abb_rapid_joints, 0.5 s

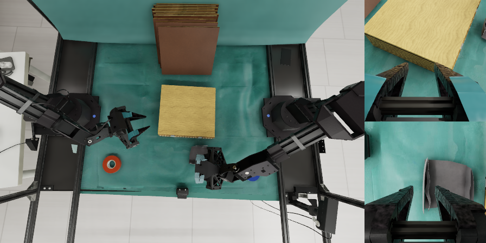R joints 36 13 22 -30 37 61, -216 -82 63, 3 46 -89, 100 -4 1, 31. L joints -36 -11 59 -91 -49 52, -48 145 121, 34 -79 -50, -92 -39 -1, 37. Camera -162 16 794, 17 -2 -98, 0 -100 2
T_ROB_R: MoveAbsJ [36.0,13.0,22.3,-29.9,37.0,60.6], vmax, fine, tool0;
T_ROB_R: g_MoveTo 31.2;
T_ROB_L: MoveAbsJ [-35.5,-11.4,58.9,-90.7,-48.6,51.9], vmax, fine, tool0;
T_ROB_L: g_MoveTo 36.9;

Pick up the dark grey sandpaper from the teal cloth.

T_ROB_R: MoveAbsJ [35.2,19.5,23.9,-37.3,30.5,69.6], vmax, fine, tool0;
T_ROB_R: g_MoveTo 29.9;
T_ROB_L: g_MoveTo 37.9;
